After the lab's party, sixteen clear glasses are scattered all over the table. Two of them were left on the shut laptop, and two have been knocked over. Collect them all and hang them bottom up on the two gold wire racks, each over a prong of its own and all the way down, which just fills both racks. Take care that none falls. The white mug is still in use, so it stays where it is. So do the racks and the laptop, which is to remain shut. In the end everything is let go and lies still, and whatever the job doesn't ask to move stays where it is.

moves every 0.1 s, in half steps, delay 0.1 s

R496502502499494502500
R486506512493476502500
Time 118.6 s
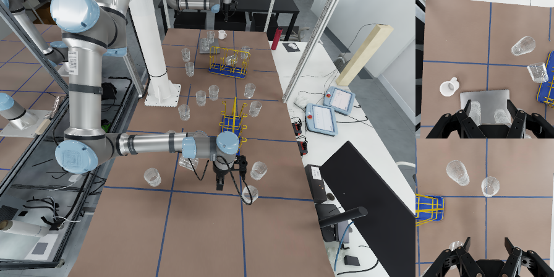C555 R516703330498600497493497400088 L544696731501600496498496400088

R471512525489452504500
R454514540484424508500
R443514552479400511500
R435510561476384515500
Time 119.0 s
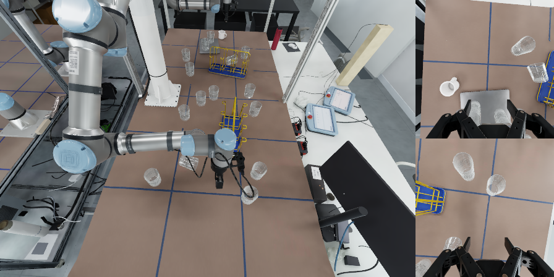C555 R513704332497600493510493401088 L544696731501600496498496400088

R433504564475376516500
R436496564475378516500
R446492557478392516500
R459490547483416512500
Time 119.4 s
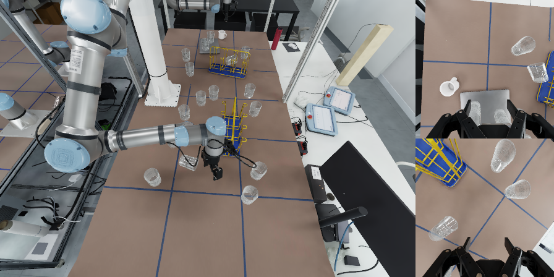C555 R505705339497598481556486418088 L544696731501600496498496400088

R474492531488444509500
R485494519494466505500
R494496511498482503500
R498498506499490502500
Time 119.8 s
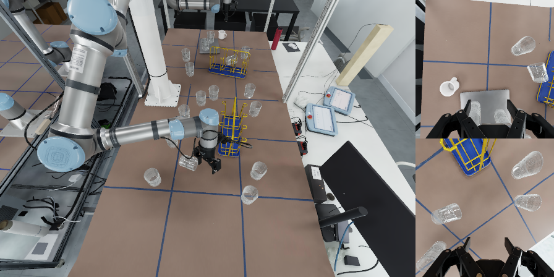C555 R501704343499597475577485438088 L544696731501600496498496400088

R499498504
hold
R498504503499494502500
R492520507496480502500
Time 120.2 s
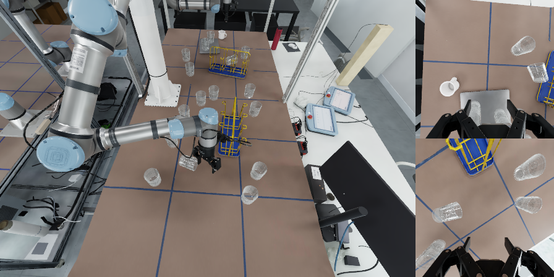C555 R501704344500597475579485441088 L544696731501600496498496400088

R483542515492460507500
R472566524487434510500
R458588536483408515500
R445602549482384517500
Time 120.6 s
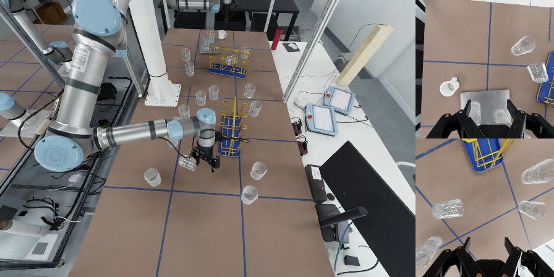C555 R500707345501596473585485450088 L544696731501600496498496400088

R433608562483366519500
R423604574483352519500
R414594585485344519500
R408578593488342519500
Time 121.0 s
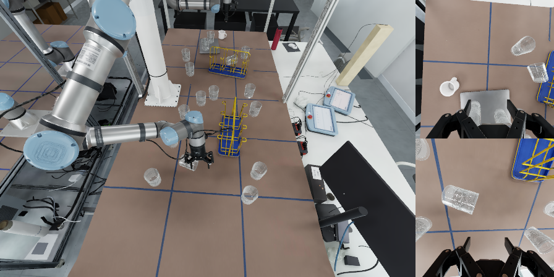C555 R492721352510594467599491506088 L544696731501600496498496400088

R405560598492344517500
R405542598495352514500
R410524595500366510500
R420510585502384507500
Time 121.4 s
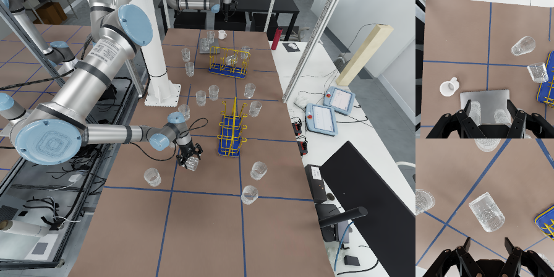C555 R481730363523594474576500565088 L544696731501600496498496400088

R432500572504406505500
R450496552503432502500
R467494533503456502500
R481496518502476501500
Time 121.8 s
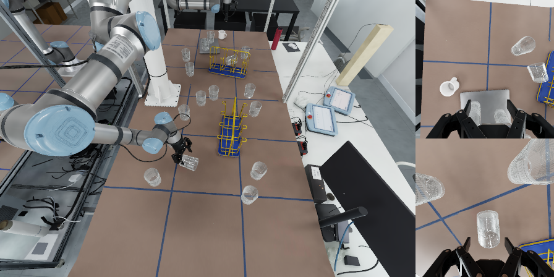C555 R472730372529595486542500591088 L544696731501600496498496400088

R491498508502488501500
R496500505
hold
hold
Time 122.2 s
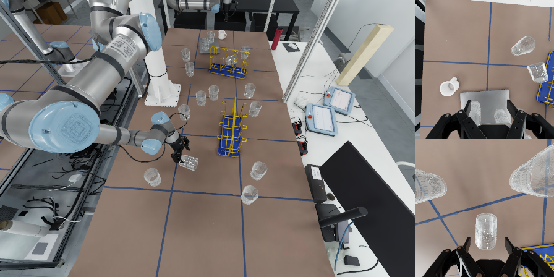C555 R471730374529595489535500594088 L544696731501600496498496400088

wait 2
R497512498
R497524498
R496536499500502500500
R496542502
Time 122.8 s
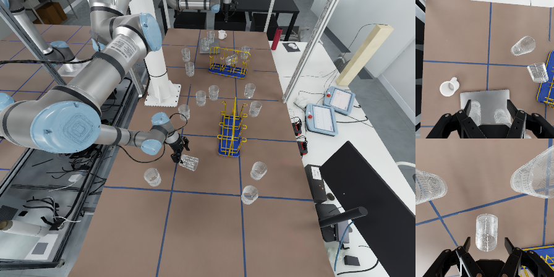C555 R470731374529595489535500594088 L544696731501600496498496400088

R496540502
R498542503
R500542503
R500546503
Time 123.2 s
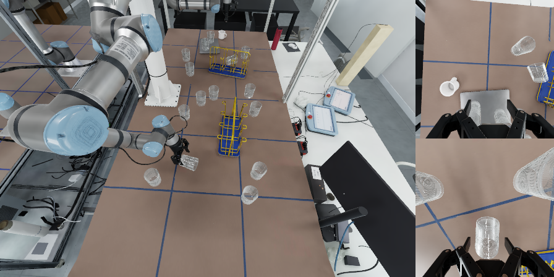C555 R470736374529595489535500594088 L544696731501600496498496400088

R500548503
R500550503
R500548503
R503546502
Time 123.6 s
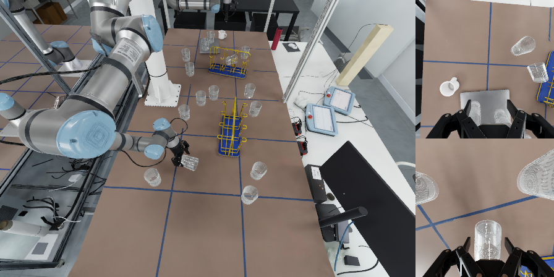C555 R470741374529595489535500594088 L544696731501600496498496400088

R503544502
R503538502
R500526503
R500516503
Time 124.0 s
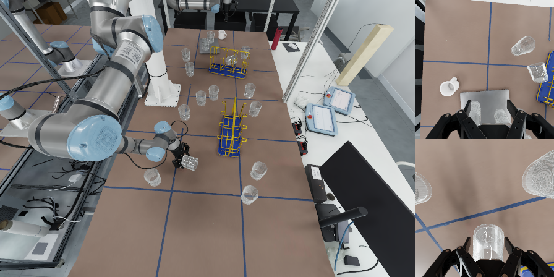C555 R470747374529595489535500594088 L544696731501600496498496400088

R500508503500502500460
R500502503500502500460
R502498504500502500460
R500496503
